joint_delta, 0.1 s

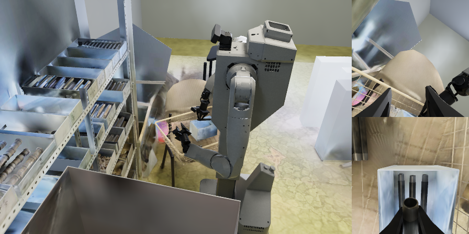R joints 31 -80 32 105 -49 -20 0, 228 -448 179, 22 16 -96, 59 -81 0, 16. L joints 0 23 -55 -85 61 -20 38, 353 -149 315, 40 -87 28, -76 -15 63, 40. Camera 140 1575 1577, 11 -82 -56, -99 -14 0

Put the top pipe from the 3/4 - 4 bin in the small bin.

R478554513447546508522494 L500499499498500503496501
